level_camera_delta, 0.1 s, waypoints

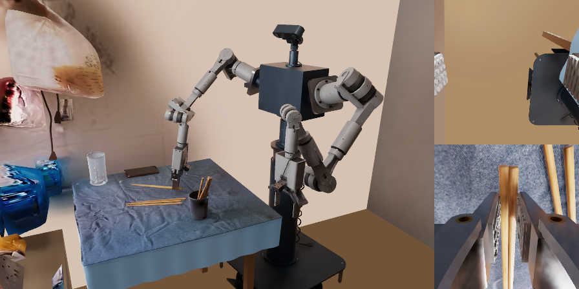R -188 743 1492, -16 99 4, -18 1 -98, 12. L 230 628 1071, -1 100 1, -56 -1 83, 81. Camera 794, 0 34 94, 100 0 0

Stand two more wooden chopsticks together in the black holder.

R500498500499501500488 L500500500
